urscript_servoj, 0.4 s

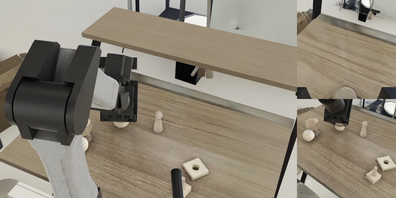R joints 15 86 35 8 -8 -7, 334 110 29, 67 33 -67, 43 -90 -1, 36. Camera -266 -279 696, 68 35 -65, 46 -89 0
servoj([0.2660, 1.4954, 0.6141, 0.1335, -0.1400, -0.1184])
rq_move(130)

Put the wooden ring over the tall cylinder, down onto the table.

servoj([0.2652, 1.5011, 0.5855, 0.1540, -0.1329, -0.1145])
rq_move(255)
